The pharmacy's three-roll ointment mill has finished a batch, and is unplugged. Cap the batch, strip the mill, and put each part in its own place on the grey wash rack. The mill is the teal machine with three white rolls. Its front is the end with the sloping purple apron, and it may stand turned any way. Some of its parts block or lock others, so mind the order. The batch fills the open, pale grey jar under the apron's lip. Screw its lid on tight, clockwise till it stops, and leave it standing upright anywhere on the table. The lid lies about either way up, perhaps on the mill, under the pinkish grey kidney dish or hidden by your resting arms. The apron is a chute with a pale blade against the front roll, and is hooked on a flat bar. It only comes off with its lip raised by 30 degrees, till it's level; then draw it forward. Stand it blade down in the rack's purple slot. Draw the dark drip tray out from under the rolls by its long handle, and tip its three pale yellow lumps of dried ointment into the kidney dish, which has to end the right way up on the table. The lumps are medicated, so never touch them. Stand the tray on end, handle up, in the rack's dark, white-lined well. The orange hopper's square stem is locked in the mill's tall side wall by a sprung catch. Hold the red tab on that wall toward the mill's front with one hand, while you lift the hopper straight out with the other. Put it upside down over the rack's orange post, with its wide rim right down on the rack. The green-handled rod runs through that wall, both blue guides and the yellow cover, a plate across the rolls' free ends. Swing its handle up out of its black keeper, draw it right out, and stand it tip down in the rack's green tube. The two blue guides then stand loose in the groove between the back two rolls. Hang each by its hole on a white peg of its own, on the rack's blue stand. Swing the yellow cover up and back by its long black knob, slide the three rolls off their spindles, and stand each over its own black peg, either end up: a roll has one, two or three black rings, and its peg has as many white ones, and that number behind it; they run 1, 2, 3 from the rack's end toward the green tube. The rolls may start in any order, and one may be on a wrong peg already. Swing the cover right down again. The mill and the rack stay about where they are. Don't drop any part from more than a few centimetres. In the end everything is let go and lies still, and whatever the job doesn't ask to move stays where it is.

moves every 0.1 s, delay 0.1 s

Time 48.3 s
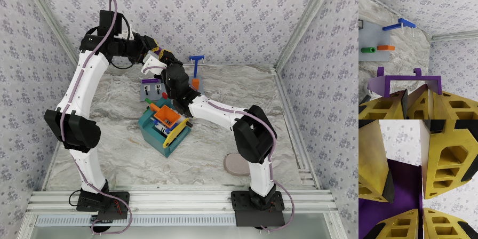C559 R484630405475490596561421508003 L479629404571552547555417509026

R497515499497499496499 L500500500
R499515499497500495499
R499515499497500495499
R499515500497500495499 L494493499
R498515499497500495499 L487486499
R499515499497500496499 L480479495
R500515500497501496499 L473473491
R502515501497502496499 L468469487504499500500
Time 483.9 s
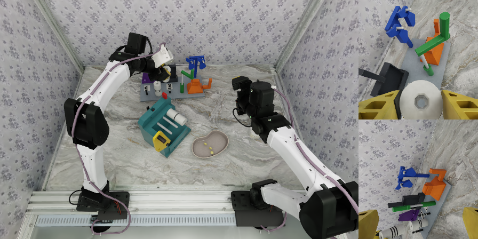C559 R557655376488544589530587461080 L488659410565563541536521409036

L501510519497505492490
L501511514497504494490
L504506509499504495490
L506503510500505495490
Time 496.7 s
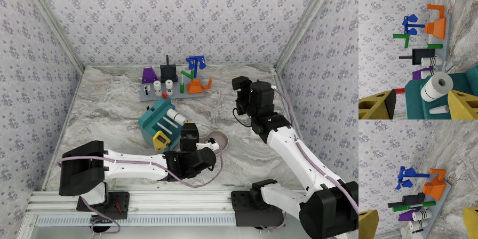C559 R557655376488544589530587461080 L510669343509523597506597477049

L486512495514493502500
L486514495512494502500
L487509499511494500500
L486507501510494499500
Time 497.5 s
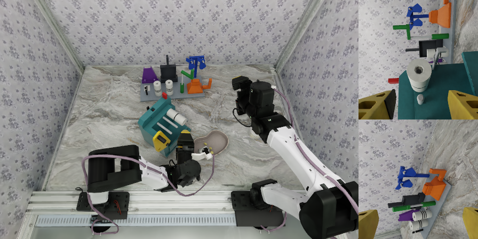C559 R557655376488544589530587461080 L505681342504504600497600496049

L489498507505495496500
L489496509503495496500
L490496509502496497500
L491498511501497498500
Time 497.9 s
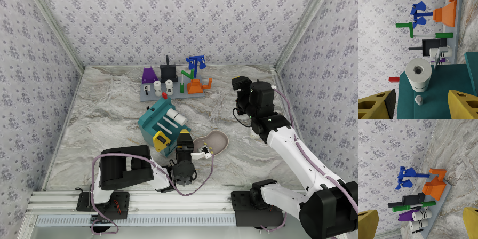C559 R557655376488544589530587461080 L504681344502501600499600499049

L493500511
L495501511
L498501509
L499501506
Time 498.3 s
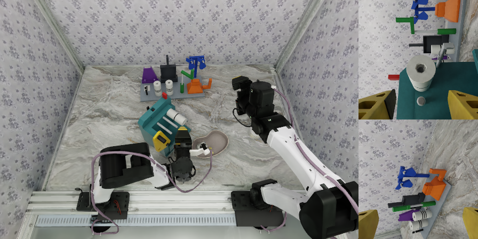C559 R557655376488544589530587461080 L502680347500500600500600500049

L500501504
L500501503
L500501503
L500501503
L500501503
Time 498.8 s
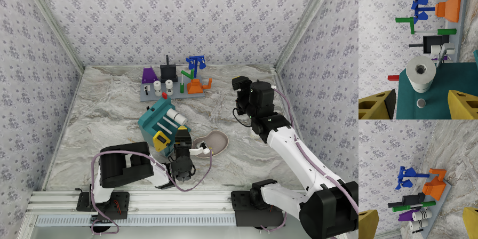C559 R557655376488544589530587461080 L502680347500500600500600500049

hold
hold
hold
hold
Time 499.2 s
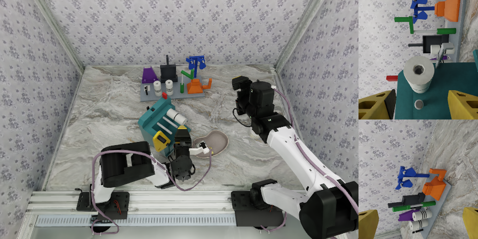C559 R557655376488544589530587461080 L502681348500500600500600500049

hold
hold
hold
hold
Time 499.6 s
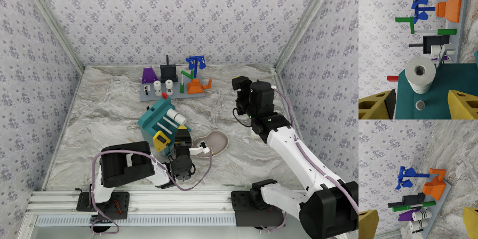C559 R557655376488544589530587461080 L502680348500500600500600500049

hold
L500500506
L500500511
L500500516
L500500517
L501501511
L502501509
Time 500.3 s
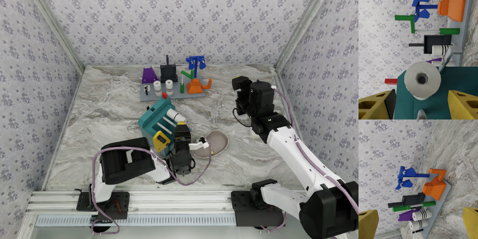C559 R557655376488544589530587461080 L501680354498499600502600501049

L503502508
L503502509
L502503507
L502504506
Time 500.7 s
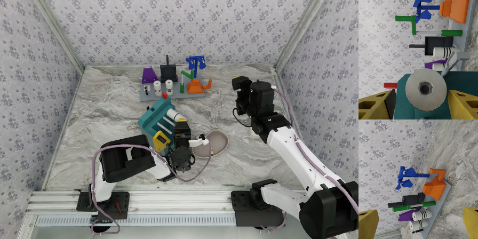C559 R557655376488544589530587461080 L502679356499499600503600501049

L502504506499500503500
L501504508499500503500
L501504509499500503500
L501504506499500503500
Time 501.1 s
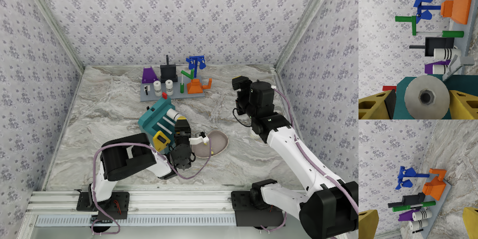C559 R557655376488544589530587461080 L502679358498499600503600501049

L501504503499501504500
L502504500499501504500
L501504499499501503500
L500504499499500503500
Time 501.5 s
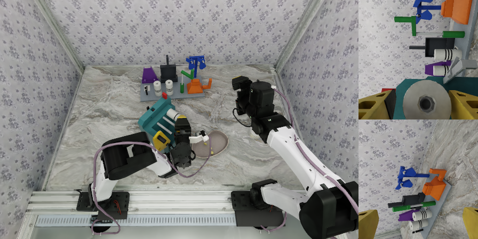C559 R557655376488544589530587461080 L502679360499499600503600501049

L500504499
L500503499
L500503499
L500503500
L500503500
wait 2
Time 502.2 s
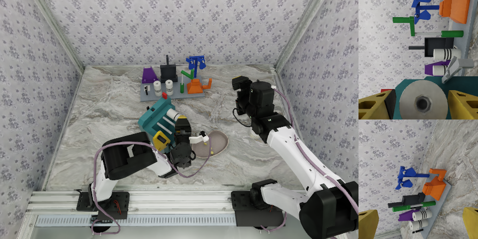C559 R557655376488544589530587461080 L502680360499499600501600501049

hold
hold
hold
L500500499500500500460
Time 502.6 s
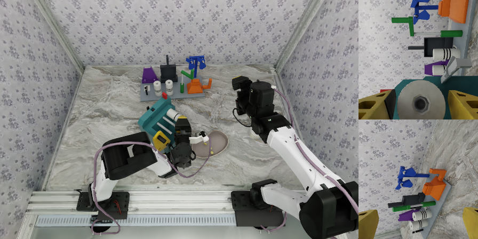C559 R557655376488544589530587461080 L502680360499500600500600501049

L500500499500500500460
L500499500500500500465
L500499500500500499465
L500499500500500499465
